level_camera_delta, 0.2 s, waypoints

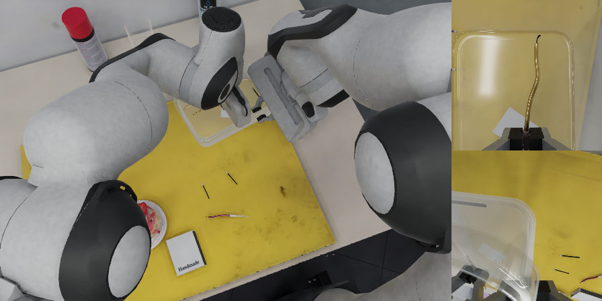R 80 766 418, -65 74 -17, 49 24 -84, 12. L -7 784 461, 0 100 0, -50 0 87, 5. Camera 918, 0 92 39, 100 0 0

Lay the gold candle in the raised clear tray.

R500500500500500500488 L500500500500500500523
